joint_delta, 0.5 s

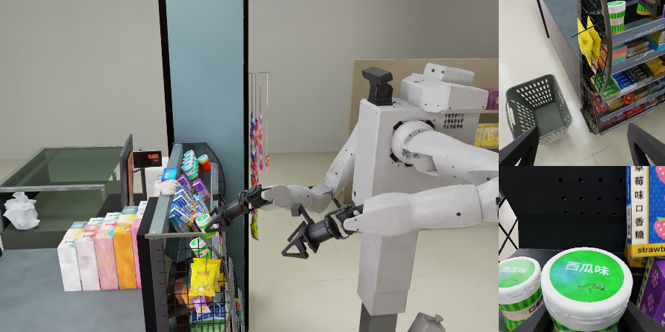R joints -33 0 39 85 -46 -40 -52, 741 88 95, 87 5 -49, 4 -100 -2, 48. L joints 63 101 -78 -123 83 20 3, 509 397 176, 73 -37 -57, -45 -89 0, 73. Torso joints -63. Base. Camera 764 1515 846, -12 -93 -34, -99 12 0

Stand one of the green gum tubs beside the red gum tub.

R561443468641499426528493 L500500500500500500500502
